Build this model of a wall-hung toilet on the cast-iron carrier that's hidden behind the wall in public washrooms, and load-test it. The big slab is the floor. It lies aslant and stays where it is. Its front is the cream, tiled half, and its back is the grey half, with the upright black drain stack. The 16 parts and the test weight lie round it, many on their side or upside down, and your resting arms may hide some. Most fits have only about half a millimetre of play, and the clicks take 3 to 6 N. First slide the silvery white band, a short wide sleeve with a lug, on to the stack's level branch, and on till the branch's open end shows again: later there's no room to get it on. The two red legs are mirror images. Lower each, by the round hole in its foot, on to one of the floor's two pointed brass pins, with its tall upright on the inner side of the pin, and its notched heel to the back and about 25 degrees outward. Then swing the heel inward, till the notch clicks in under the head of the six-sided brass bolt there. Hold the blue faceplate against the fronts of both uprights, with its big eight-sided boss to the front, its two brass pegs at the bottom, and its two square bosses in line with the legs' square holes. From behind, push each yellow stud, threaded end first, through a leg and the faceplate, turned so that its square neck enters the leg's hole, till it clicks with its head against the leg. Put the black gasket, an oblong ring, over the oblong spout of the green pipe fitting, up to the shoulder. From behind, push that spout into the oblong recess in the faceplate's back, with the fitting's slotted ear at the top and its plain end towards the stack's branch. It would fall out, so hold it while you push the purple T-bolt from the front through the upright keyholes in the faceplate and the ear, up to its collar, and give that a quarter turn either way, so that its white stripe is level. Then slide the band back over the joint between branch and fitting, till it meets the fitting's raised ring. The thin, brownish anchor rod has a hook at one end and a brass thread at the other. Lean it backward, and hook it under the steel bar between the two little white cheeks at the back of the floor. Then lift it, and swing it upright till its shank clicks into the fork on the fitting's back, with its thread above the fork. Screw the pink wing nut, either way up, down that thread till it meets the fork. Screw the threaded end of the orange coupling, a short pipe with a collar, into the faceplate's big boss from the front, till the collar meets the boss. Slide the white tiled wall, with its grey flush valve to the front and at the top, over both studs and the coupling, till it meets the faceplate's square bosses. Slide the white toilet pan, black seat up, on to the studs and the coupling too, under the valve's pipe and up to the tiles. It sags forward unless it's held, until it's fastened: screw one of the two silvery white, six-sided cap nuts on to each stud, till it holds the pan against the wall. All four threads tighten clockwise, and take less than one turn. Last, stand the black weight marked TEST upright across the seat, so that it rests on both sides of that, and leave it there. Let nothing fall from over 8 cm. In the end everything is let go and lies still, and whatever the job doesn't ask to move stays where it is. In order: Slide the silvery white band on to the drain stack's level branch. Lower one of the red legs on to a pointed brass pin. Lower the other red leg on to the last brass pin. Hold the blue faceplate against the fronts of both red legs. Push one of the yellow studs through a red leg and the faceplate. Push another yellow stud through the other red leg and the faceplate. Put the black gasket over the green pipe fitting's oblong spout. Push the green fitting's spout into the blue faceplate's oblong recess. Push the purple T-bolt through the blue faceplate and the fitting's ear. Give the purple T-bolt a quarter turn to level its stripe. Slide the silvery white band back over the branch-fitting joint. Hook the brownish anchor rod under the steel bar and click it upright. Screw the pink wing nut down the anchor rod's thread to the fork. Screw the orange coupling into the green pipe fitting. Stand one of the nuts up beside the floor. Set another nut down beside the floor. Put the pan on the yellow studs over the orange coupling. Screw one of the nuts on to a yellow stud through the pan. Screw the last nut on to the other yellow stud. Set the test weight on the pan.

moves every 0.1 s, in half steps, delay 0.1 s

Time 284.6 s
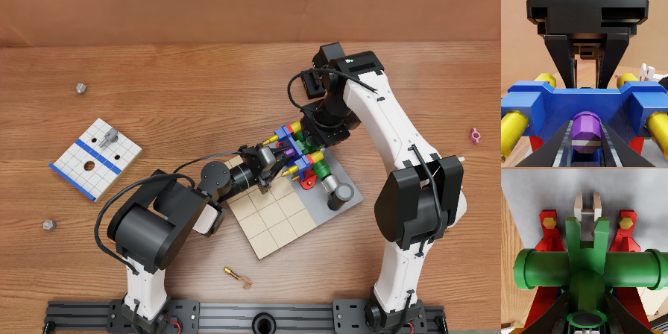C569 R532691336477597490548502412026 L518688331588501547547503412024

R509502505 L494496501
R507502506 L494498501
R507502506 L494502501
R508502507 L495504498
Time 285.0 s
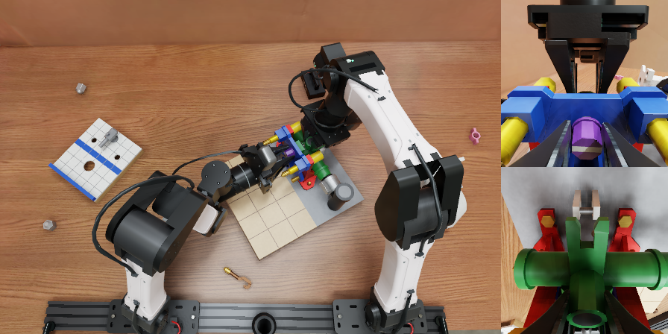C569 R532691335476596489548502412026 L518687331588501547547502412025

R508502507 L470506487
R508502507 L453506478495500504500
R508502507 L448506473496500506500
R508500507 L452502476498502505500
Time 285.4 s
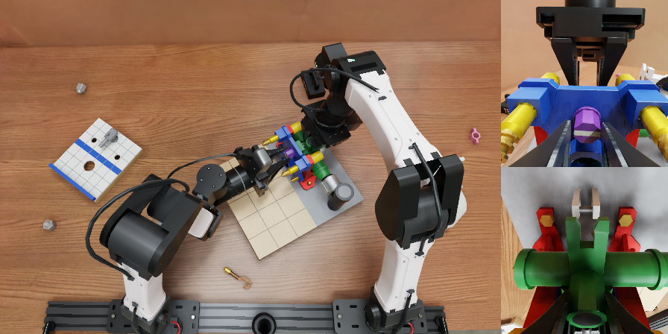C569 R532691335474596488548502412026 L514687329587502549549501413025

R505500506 L462506473498506505500
R505500506 L468512473498506505500
R505500506 L475512474498506505500
R505500506 L479510477499506507500
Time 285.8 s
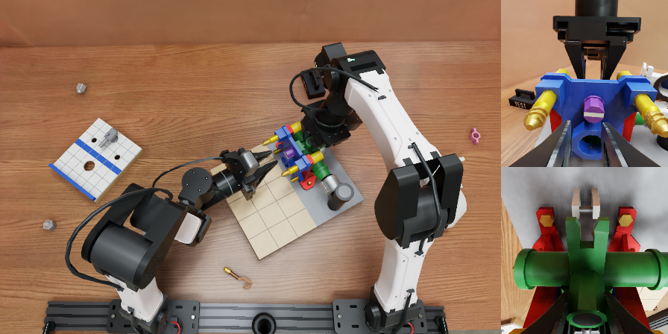C569 R532691335474596487548501412026 L508686327586504550550500414025

R504500505 L480508480501506506500
R504500505 L481508482502506504500
R504500505 L480512480500506504500
R504500505 L482512480500506504500
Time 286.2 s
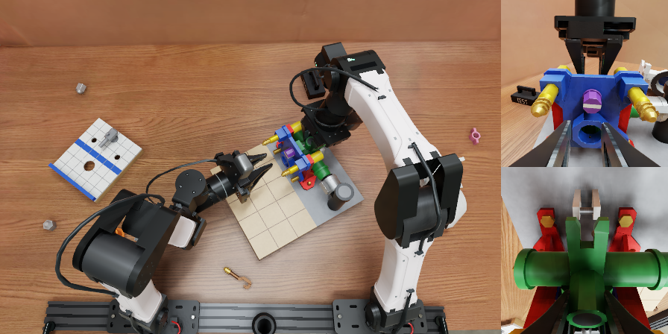C569 R532691336475596488548501412026 L505686325587505550550500413025

R503500503 L488506483502506504500
L494510487500506504500
L495512489500504504500
L495512489
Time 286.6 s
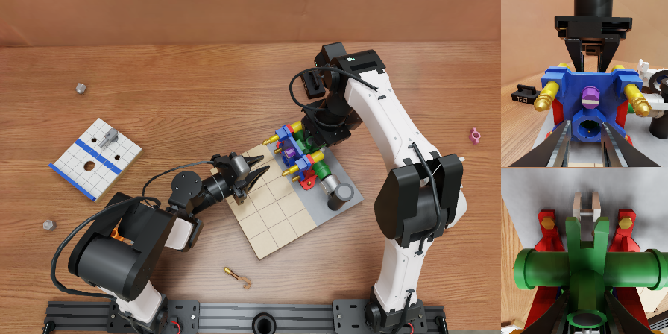C569 R533691336475596488548501412026 L504686324587505549549500413025

L495510489
L497508493
L498504496
L499502498
